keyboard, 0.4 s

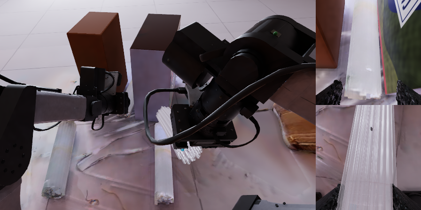R 51 352 274, -23 94 25, 97 20 15, 48. L -138 501 566, 25 61 75, 97 -14 -21, 57. Camera 585, -2 67 74, 100 2 0

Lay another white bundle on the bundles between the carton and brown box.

R> a17 r4 w4 x40 L> a31 r4 s43 k2 q2 j1 x1
